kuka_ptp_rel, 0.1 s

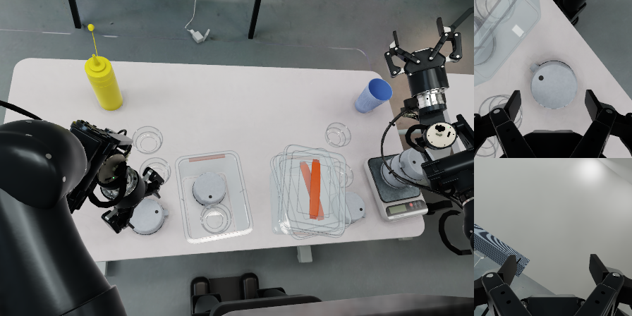R joints 44 -19 56 37 13 29 12, 644 -342 361, 96 13 24, -3 -82 57, 87. L joints -92 22 66 -76 -36 -26 22, 288 279 87, -16 -20 -97, -76 65 0, 87. Camera 138 200 851, 34 -18 -92, -7 -98 17

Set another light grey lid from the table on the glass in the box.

L: PTP_REL {A1 0.86, A2 -0.37, A3 -0.12, A4 0.90, A5 0.01, A6 -0.12, A7 -0.17}
L: GRIP(87.4)
